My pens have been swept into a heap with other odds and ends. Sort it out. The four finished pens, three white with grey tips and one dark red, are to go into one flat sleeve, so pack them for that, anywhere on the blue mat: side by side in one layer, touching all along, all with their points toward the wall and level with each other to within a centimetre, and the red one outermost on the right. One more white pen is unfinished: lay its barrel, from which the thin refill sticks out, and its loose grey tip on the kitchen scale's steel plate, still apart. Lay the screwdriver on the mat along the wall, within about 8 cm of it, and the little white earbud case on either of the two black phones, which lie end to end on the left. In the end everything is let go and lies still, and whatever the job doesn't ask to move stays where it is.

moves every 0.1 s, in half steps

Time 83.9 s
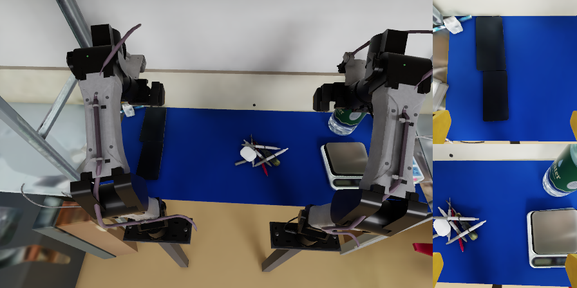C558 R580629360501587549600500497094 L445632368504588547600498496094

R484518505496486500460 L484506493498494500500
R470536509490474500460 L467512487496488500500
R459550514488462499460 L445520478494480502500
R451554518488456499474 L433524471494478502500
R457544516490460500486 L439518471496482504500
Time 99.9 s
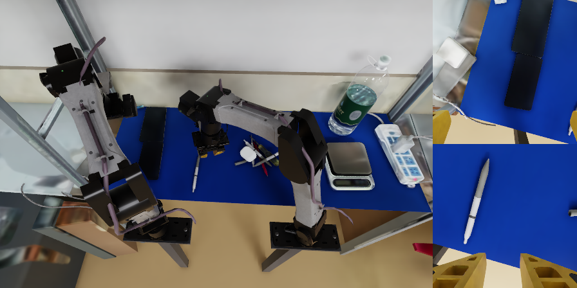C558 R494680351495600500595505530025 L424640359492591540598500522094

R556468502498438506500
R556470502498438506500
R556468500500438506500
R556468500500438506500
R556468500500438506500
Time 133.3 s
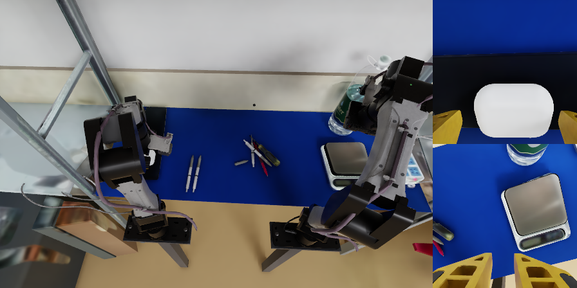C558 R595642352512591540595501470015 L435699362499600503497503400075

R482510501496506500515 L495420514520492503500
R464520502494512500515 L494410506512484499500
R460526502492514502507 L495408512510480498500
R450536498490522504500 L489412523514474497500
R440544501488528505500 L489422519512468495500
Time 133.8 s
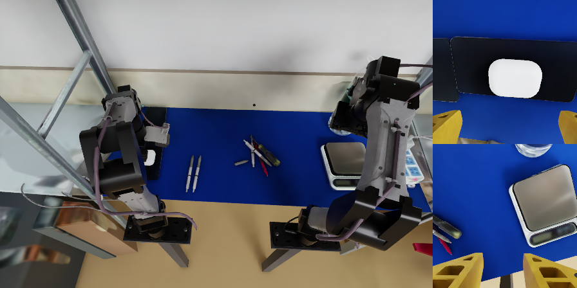C558 R587646353513593536594500466029 L435687362499600506506506400075

R430550501488532505500 L489426515510464494500
R456536498492530502500 L493440514512472495500
R460536498492532504500 L493446514512472495500
R450542500488532505500 L494446508510468496500
R434554501486532507500 L492440510512464495500
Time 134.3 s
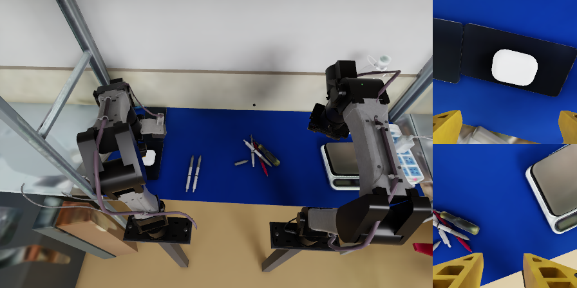C558 R574652354513595529589502454029 L434680362502600505524504403075

R452548500486528505500 L493448512512472495500
R452548498486532505500 L492448510512470495500
R444548500486532503500 L492446508512468495500
R432558499484532505500 L492444508512464493500
R452548496486528503500 L494450508512472495500
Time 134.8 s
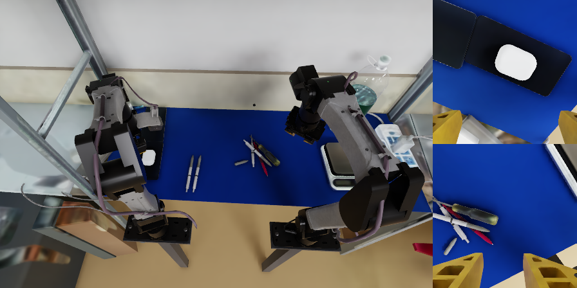C558 R561660355513597520581501442029 L432676362505600506542504409075

R452546496488530505500 L494450508512470495500
R442548499490530504500 L494448506512468495500
R430556501486530507500 L492444506514464495500
R448548498488526505500 L494450508514472497500
R444548498488526507500 L494448506514472497500
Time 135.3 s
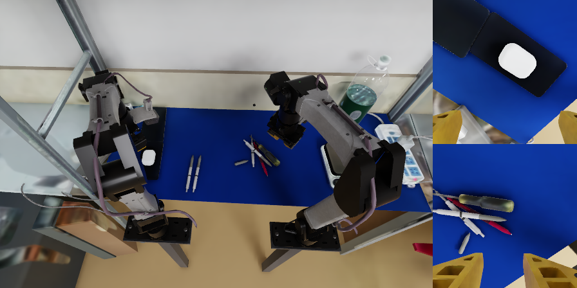C558 R550667356512599512571500430029 L431672362507599509557503418075

R434548499490528508500 L494448504514468495500
R422556499486528511500 L492444504514464495500
R442544497488524509500 L494448506514472497500
R440542497490526508500 L494448506514472497500
R430542501492526510500 L494446502514468495500
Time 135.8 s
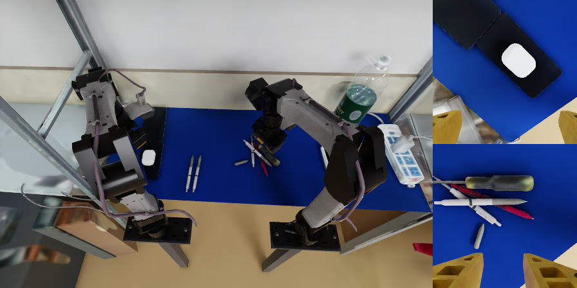C558 R538675356508599506561500421029 L430668361509599512570502429075

R418550502490528510500 L494442502514464495500
R438538501490522508500 L496448504514472497500
R444544502494524510500 L496448504514470497500
R444554504496526510500 L494446502514466495500
R440570499492528508500 L492442500516462495500
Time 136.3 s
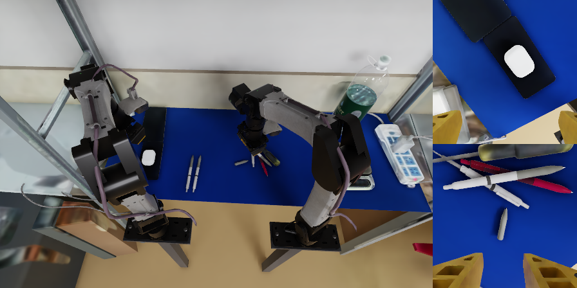C558 R526683359501600505548504413029 L429663361509598516583501444076

R463574486488530503500 L490434500518456495500
R485568479488530501500 L492430500520450495500
R497554480490526498500 L490428500522446495500
R499548482492520498500 L490428498522442495500
R499538482492512496500 L490426496520442495500
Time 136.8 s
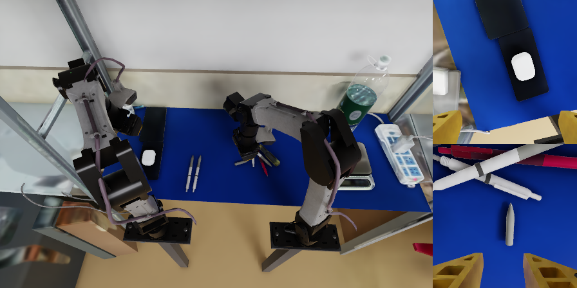C558 R523692359499600503534503406029 L427655361507596526596501471076

R501530482492506496500 L490428494520442495500
R499524484492502496500 L490430496520444497500
R499522484492500496500 L492436494520448497500
R499522484492500496500 L492442494516456499500
R499520484492498496500 L492452494514468501500
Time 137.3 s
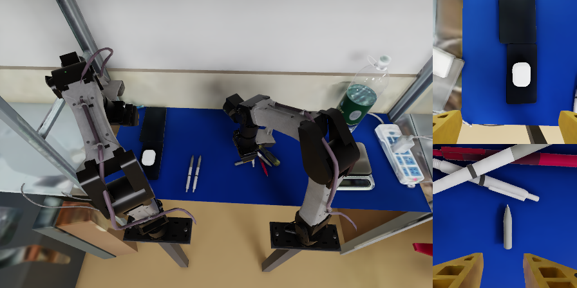C558 R523694359500600501531501405029 L426648360502594533600498500076

R499518486494498498500 L490454494512472503500
R500510490 L490454492512474505500
R500504496 L488452491512472507500
L488450491512472507500
L488450491512472507500
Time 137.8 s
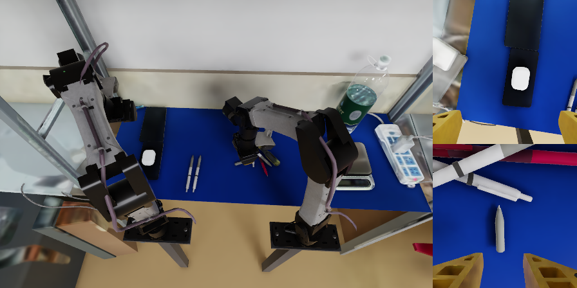C558 R523695357501600499532499405029 L425645360498593536599497514076

L490458492510480508500
L492464492508486508500
L494466492508492510500
L494468492508494510500
L494468492508494510500
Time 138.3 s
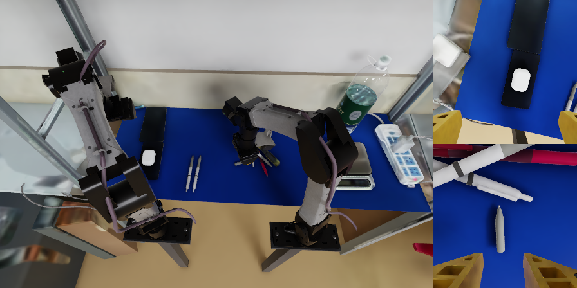C558 R523695357501600499532499405029 L425644360496593537598496520076

L494468492508494510500
L496472494506496508500
L498484496
L498496498
hold
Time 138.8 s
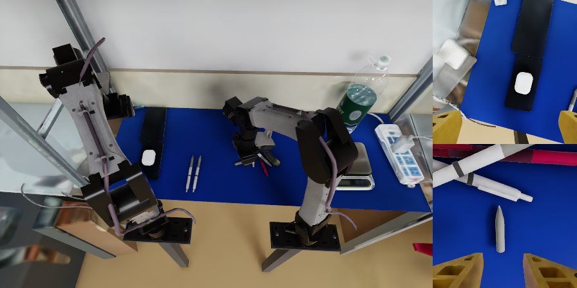C558 R523695357501600499532499405029 L424640359492591540598499522076

hold
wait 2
R496516500
R494532502
R496542498
R498544496
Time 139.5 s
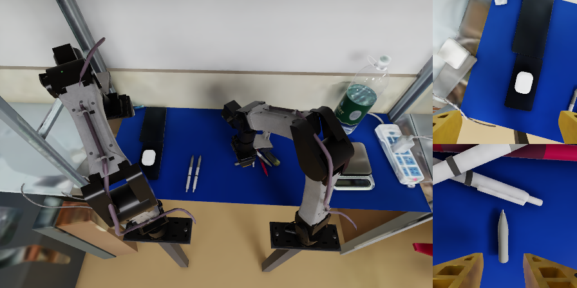C558 R522701358500600500532500405029 L424640359491591540598499522076

R500534498
R500526498
R502520498
R502520500
R502512498
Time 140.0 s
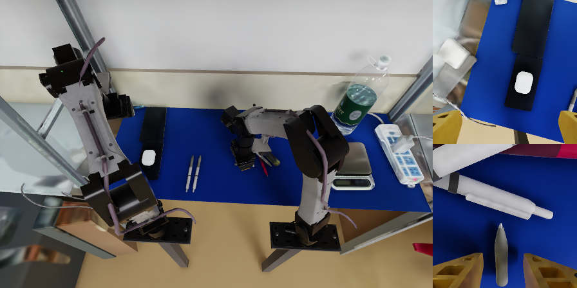C558 R522706357500600499532499405029 L424640359492591540598499522076

R502506498
R500500500500500500495
R500500502500500500495
R500500502500500500492
R500500502500500500492
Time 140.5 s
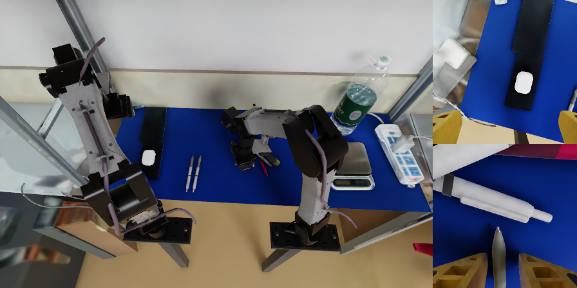C558 R522707357501600499532499405021 L424640359492591540598499522076

R500500502500500500492
R500500502500500500492
R500498502500500500493
R500498502500500500495
R498498502500502500495
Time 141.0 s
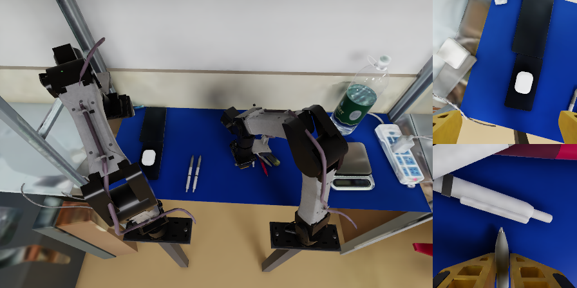C558 R522707357501600499532499405008 L424640359492591540598499522076

R498498502500502500495
R500498502500500500495
R498498502502500500495
R498498502502500500506
R496480506506500504500
R493464512512500507500
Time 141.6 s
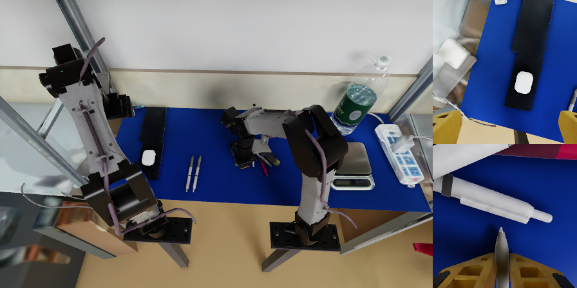C558 R522707357501600499532499405008 L424640359492591540598499522076

R489442519519500511500
R485422521525500515500
R487432519521500513500
R491454512514500509500
R494474508508500506500
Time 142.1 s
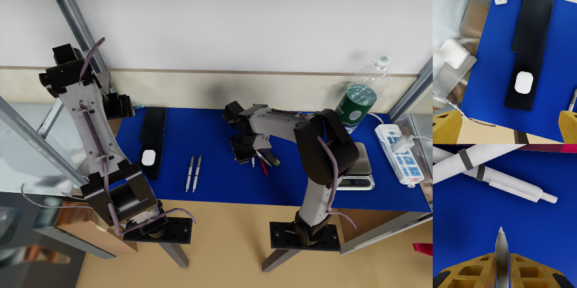C558 R520700359496600506532508406008 L424640359492591540598499522076

R496476506508500504500
R496478506506500504500
R496478506506500504500
R494478506506500504500
R496482506506500504500
R496490506
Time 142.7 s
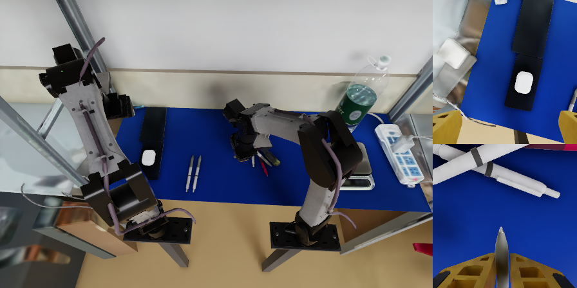C558 R520697360494599509532511406008 L424640359492591540598499522076

R498496502
hold
hold
R512480499500498498500
R524460499500496498500
R556436500500490500500
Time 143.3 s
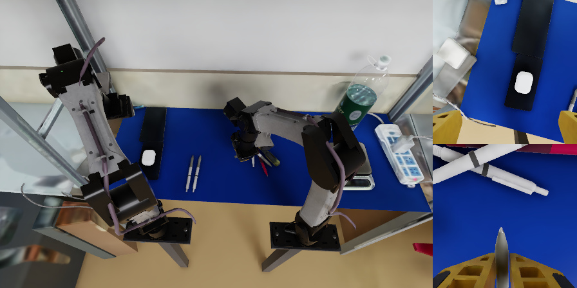C558 R522693359495600508532509406008 L424640359492591540598499522076

R582424504502484500500
R596446506502482500500
R588474504502480500500
R584496494496478498500
R563510485492480498500
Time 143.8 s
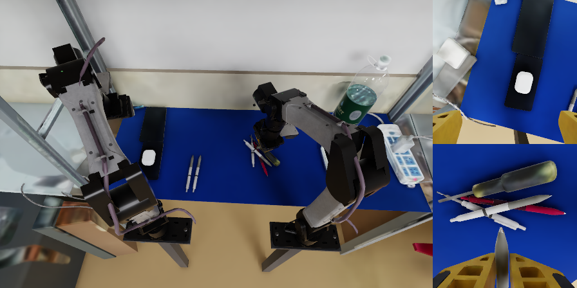C558 R540682361495599511537512408008 L424640359492591540598499522076

R565516479492480498500
R573518479492480498500
R589516476492482496500
R565516479492482498500
R563516479492480498500
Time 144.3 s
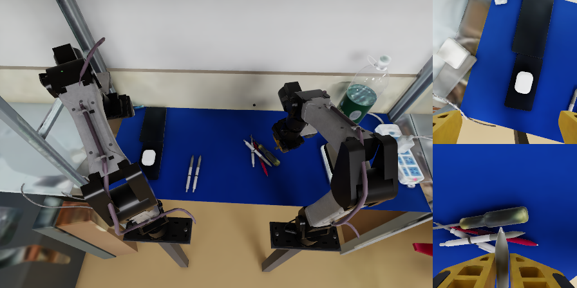C558 R555682360496599510542511410008 L424640359492591540598499522076

R571518477490480498500
R585518476490482498500
R563516477492482498500
R561516477492480500500
R569516477492480500500
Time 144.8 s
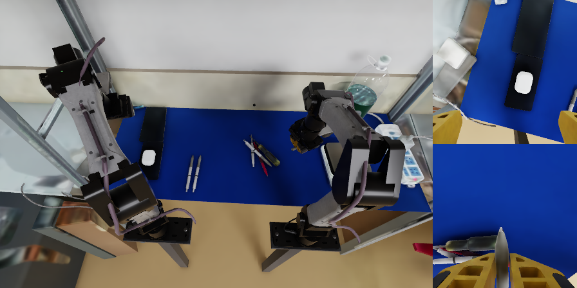C558 R570682359498600508547508412008 L424640359492591540598499522076

R583516476492482500500
R559516479492482500500
R557516483492480500500
R567516485492480500500
R583514486492482500500
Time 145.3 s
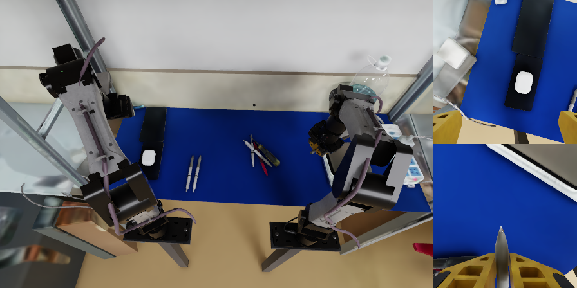C558 R585682356499600507551506414008 L424640359492591540598499522076

R562514493492482500500
R562514493492480500500
R572514493492480500500
R588514490492482498500
R566514491494482500500
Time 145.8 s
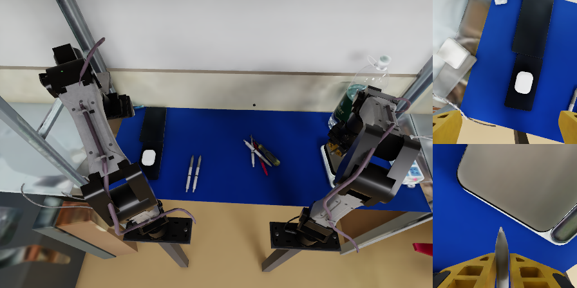C558 R600682355500600505556504417008 L424640359492591540598499522076

R564516491494482500500
R572516491492482500500
R586516490492482500500
R566518491492484500500
R562532489494482500500
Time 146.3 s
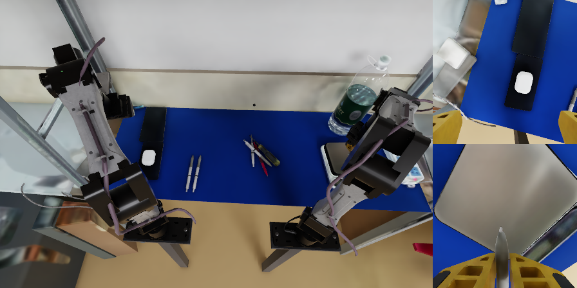C558 R614682354502600504561502421008 L424640359492591540598499522076

R560544491494482502500
R562552489492482502500
R550546494494484502500
R528546495494484502500
R516546497496486502500
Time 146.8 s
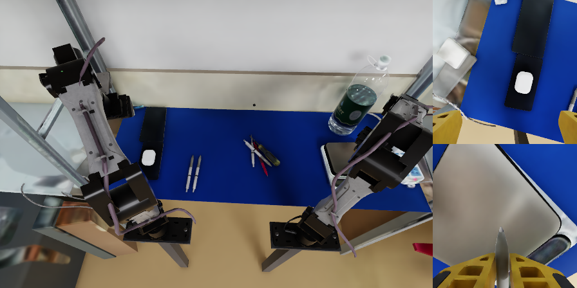C558 R623688354503600503567501426008 L424640359492591540598499522076

R508548496496488504500
R499552488492490506500
R495550482490494508500
R493552480490494508500
R495550482492496508500
